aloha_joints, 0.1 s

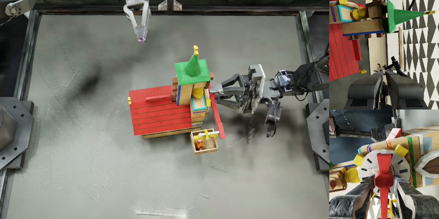R joints -35 16 67 -46 -84 -73, 70 -107 128, -16 99 0, -22 -3 -98, 26. L joints 43 31 -20 -65 116 30, 145 64 259, -94 -23 -27, -29 5 96, 2. Camera -267 12 839, 38 0 -92, 1 -100 0
[0.752, 0.543, -0.357, -1.132, 2.023, 0.517, 0.03, -0.612, 0.280, 1.166, -0.806, -1.468, -1.272, 0.47]

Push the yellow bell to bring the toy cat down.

[0.766, 0.548, -0.346, -1.129, 2.022, 0.525, 0.04, -0.610, 0.287, 1.169, -0.803, -1.478, -1.373, 0.00]
